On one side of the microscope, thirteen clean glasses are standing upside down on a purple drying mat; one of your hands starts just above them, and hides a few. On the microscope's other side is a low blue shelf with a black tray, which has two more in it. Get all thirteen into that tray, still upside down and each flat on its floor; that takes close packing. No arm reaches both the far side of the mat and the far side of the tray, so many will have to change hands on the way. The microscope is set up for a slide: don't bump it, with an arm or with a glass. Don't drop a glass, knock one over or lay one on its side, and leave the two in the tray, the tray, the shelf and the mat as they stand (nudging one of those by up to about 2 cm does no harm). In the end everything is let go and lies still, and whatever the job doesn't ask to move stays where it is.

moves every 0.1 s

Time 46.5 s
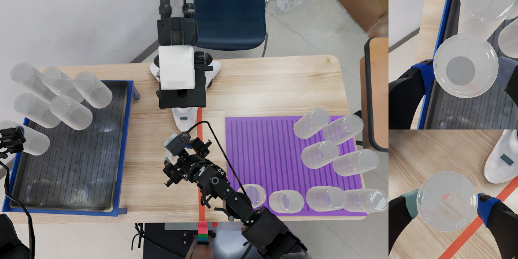C572 R477682290450571549571501570060e543651227 L370654299487574566598500519060e409623222

R499495504 L499493503
R500497503 L500496502
R500498501 L500498501
L500498501
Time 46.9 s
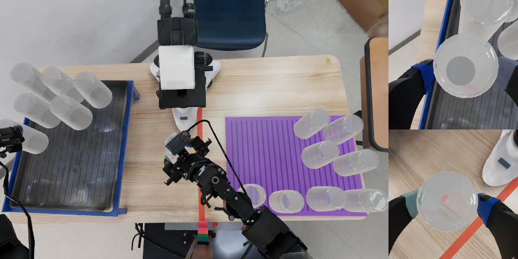C572 R477681291450570550571501570060e543651227 L370653300487573567598501518060e409623222

hold
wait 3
R500504500 L500500503
R501507500 L500500506
R501511499 L499506506
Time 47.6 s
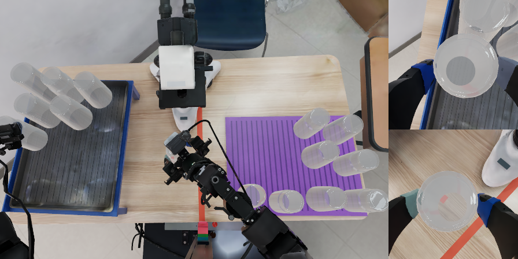C572 R477682292449569551571501570060e543651227 L370652302486572568598501518060e409623223

R500514498 L499512505
R500514497 L501517502
R500513496e505498503 L501518501
R500508497e506498505 L501515499
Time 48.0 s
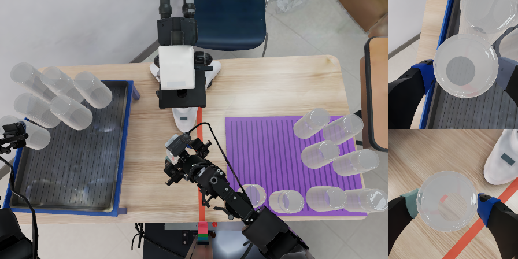C572 R477686291449570551572501570060e544651227 L370655303486572568598501518060e410624225

R501505499 L501511499
R501503500 L501507499
R500503500 L501506498
R501503499 L501505499
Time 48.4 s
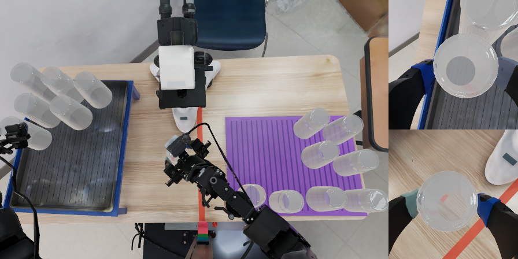C572 R476686291449570551571500571060e545650228 L370657303486572568598501519060e410624225

R501503499 L501505499
R501503498 L501504499
R501503499 L501503499
R501503499 L500503499
R500502499 L500503499
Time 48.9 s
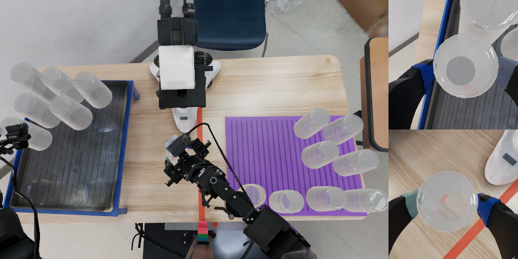C572 R476686291449570551571500571060e545650228 L370658303487572568598501518060e410624225

hold
hold
hold
R501501499500500499524 L500500500500499500523
R500501499500500499524 L500500500500499500523
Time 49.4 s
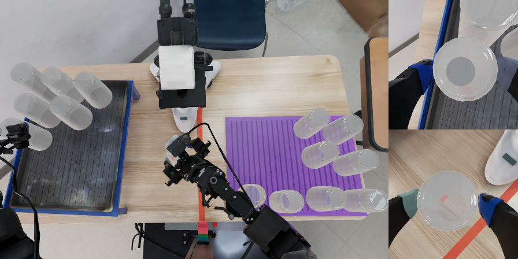C572 R477686291449569551571500570072e545650228 L370658303487572568598501518071e410624225

R505500495500497499517 L500494495498501501517
R511500490501494497500 L499486493497502503500
R527498487500495497500 L507476492497503504500
R538497485498497498500 L517472491497503503500
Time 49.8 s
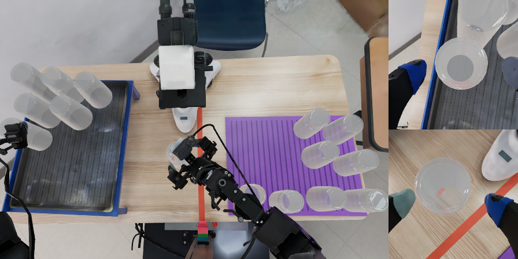C572 R483685288447569549567498574082e551649227 L372651301487573567599503516081e409623223

R553498497497504498500 L538480495498506500500
R562496511496510498500 L554491499498509498500
R566494520497514497500 L566507500498511497500
R566494523498515497500 L570517499498512498500
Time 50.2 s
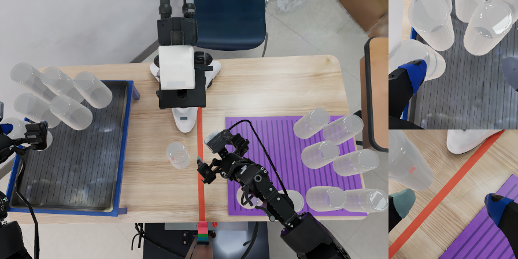C572 R506683293455572553577501564082e564644223 L392648301496574567600502504081e410626218

R566494522498516498500 L572525496498513499500
R568494521499516498500 L571527495499514500500
R568493520499516498500 L572529493499514500500
R567493520499516498500 L572529492500514500500
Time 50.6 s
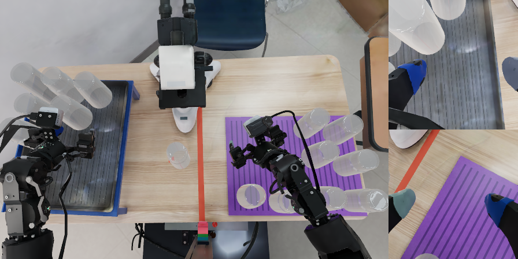C572 R531680302469574560589501546082e571639221 L419657300508574567599502486081e416634213

R567492520500516498500 L572527491501514499500
R567491519500517499500 L572526489500513498500
R568491519501518499500 L572524488500512498500
R568490519502518499500 L572523487500512499500
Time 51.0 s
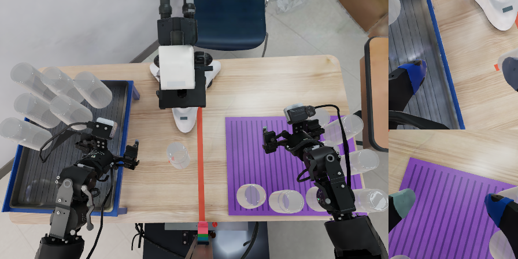C572 R557678309484574565597501523082e575635221 L447668297520573566595502470081e423641212

R566493517503518499500 L572521487500511499500
R565493517504517499500 L571520487500511498500
R554499511502515500500 L561515490501509498500
R545501509502513500500 L550513491500507498500
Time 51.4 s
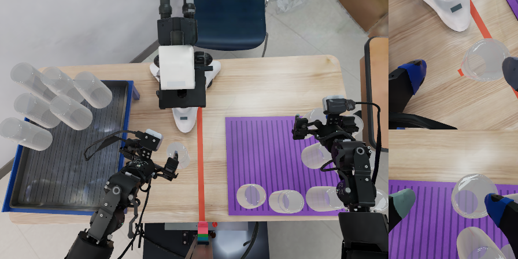C572 R580676315500571570600499501082e577634223 L473675292530572563590501456081e431647213

R529502506502509500500 L533508494500505499500
R519502504501506500500 L520507495
R508501502 L508504498
R502500501 L503502498
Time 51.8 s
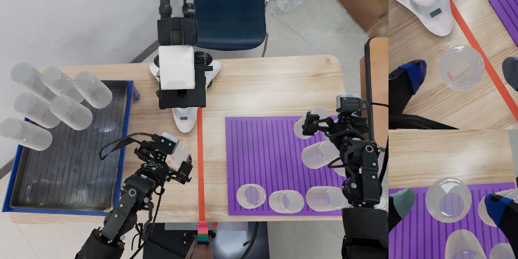C572 R587677316505570571600500493082e577633225 L480677291533571562588501453081e435649214

hold
hold
R499506502 L499507500
R499512503 L498513501
R499519502 L499522499
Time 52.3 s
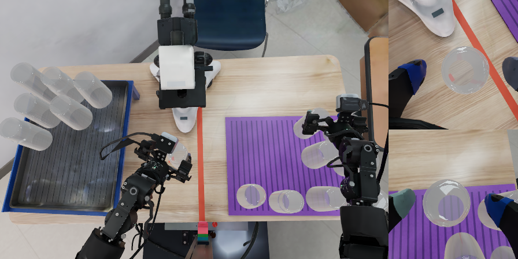C572 R588679317505569572600500492082e576634226 L479679293532571563589501454081e435649213

R498524500 L500527498
R498521499 L500524496
R498514499 L500517496
R499506500 L500508498
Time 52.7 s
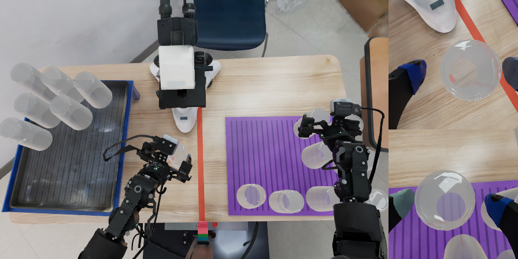C572 R588685317505570571600500492082e574636227 L479686293531571563589501455081e436649213

R499502500 L501504497
L501502498
L501502498
L501502498
L501502498
L501502498
hold
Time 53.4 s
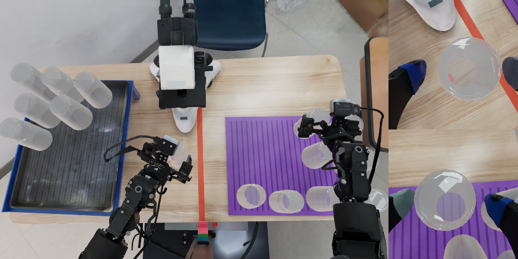C572 R588686317505570571600500493082e574636227 L479686292532571563589501454081e436649213

hold
hold
hold
R499500500500500501463 L500500500500500500464
R500500500500500500463 L500499500500500500464
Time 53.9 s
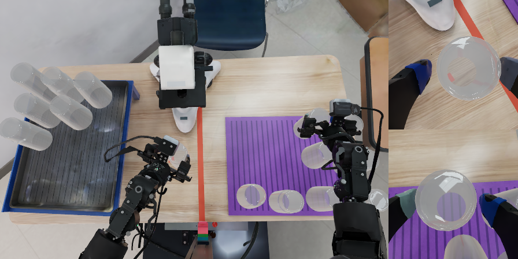C572 R587686317505570571600500493065e574636227 L479686292532571563589501454065e436649213

R500499500500500500476 L500499500500500500476
R501500500500500500487 L500499500500500500486
R497493500500498500487 L499495501500500500486
R494486500500496500487 L498491501500501500486
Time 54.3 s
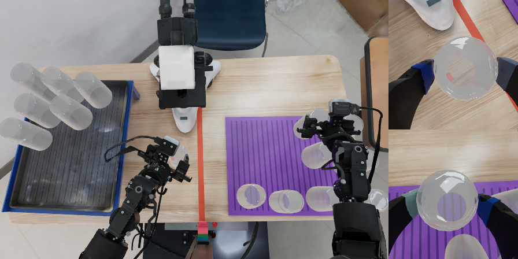C572 R586686316504571570600500495060e574636227 L480686292532572562589501454060e436649213

R472480498501490500490 L491480504
R455477496502486500490 L486469507
R436482496503483501490 L476455516504499500490
R430491493502483500490 L473448521505498499490
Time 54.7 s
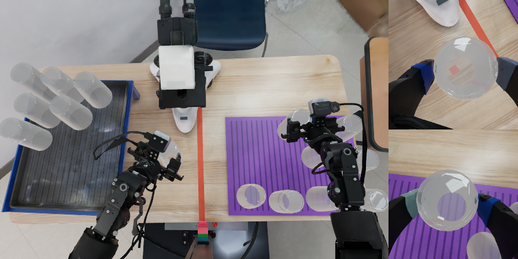C572 R571680314492571570599500511060e575636223 L475680291532575558588498453060e432647214

R426498489501483500490 L470445524505496500490
R423499487501483501490 L471445526505495500490
R424497485501484501490 L471445528505494500490
R425496485502484502490 L469447529505492500490
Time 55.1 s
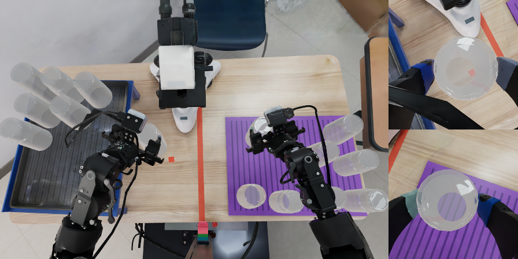C572 R539681308475572565593500536060e570640222 L462659300528574561591499459060e427643224

R424496484502484502490 L462454530504488500490
R425496483501485501490 L457461531503485500490
R425493484502485502490 L450472529503481500490e484481517
R425492484502486502490 L448480526503478500490e483481511
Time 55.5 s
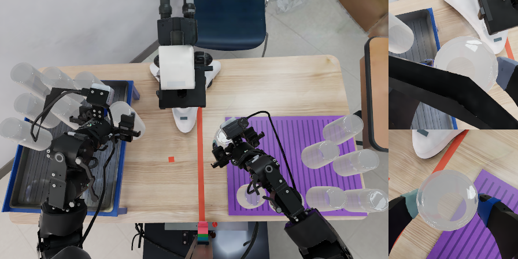C572 R510682300462572558584500554060e562645224 L444648311514574566598500480060e423638232

R426493482502486502490e466514509 L449492521502477501490
R426493482502486502490 L455499518502478500490
R437496484501489503490 L464504514502481500490
R448499487501491502490 L472505512503484500490
